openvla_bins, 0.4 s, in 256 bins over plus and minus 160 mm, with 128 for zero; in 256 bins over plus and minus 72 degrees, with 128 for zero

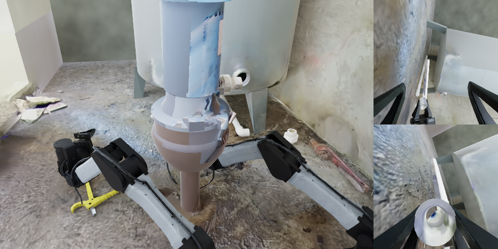R -19 49 1218, -40 -34 85, 29 -93 -24, 43. L -350 69 1130, 26 -45 85, -18 -89 -42, 97. Camera 748, 0 -87 -50

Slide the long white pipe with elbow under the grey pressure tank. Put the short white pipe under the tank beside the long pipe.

174 115 145 100 128 175 0 128 128 128 128 128 128 255
